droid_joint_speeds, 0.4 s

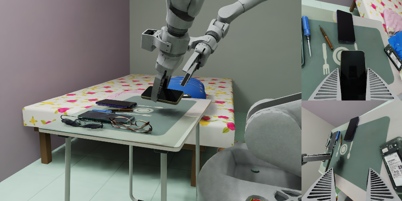R joints 26 -83 -111 -108 111 -29 19, 448 -140 101, 27 75 -61, 24 -66 -71, 85. L joints -11 71 88 -121 -122 25 30, 478 82 73, 34 -47 -82, -18 -88 43, 67. Camera 187 941 235, 35 -92 -21, -93 -36 1

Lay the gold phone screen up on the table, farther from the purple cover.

[0.18, -0.09, 0.06, -0.25, -0.16, -0.23, -0.50, 0.29, -0.01, -0.35, -0.03, -0.13, 0.00, 0.07, 0.95, 0.54]
